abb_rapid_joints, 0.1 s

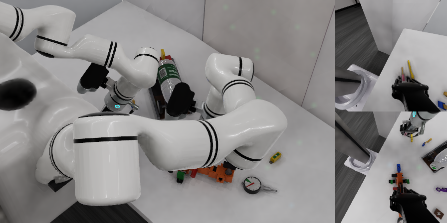R joints 58 96 -132 -62 -104 -75 106, 336 -110 63, -7 15 -99, 89 45 1, 21. L joints -64 -125 125 39 142 99 16, 254 192 15, -19 46 -87, 92 39 1, 21. Camera -194 -531 1012, 47 46 -75, 70 -71 0
T_ROB_R: MoveAbsJ [57.9,95.9,-131.9,-62.1,-103.6,-75.2,105.9], vmax, fine, tool0;
T_ROB_R: g_MoveTo 21.5;
T_ROB_L: MoveAbsJ [-63.8,-125.2,124.6,38.7,142.3,99.3,16.0], vmax, fine, tool0;
T_ROB_L: g_MoveTo 20.7;

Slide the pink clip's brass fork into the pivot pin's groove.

T_ROB_R: MoveAbsJ [57.7,96.4,-131.7,-60.8,-103.3,-74.9,104.8], vmax, fine, tool0;
T_ROB_R: g_MoveTo 14.7;
T_ROB_L: MoveAbsJ [-63.4,-125.1,124.7,38.5,142.4,99.1,15.9], vmax, fine, tool0;
T_ROB_L: g_MoveTo 13.4;
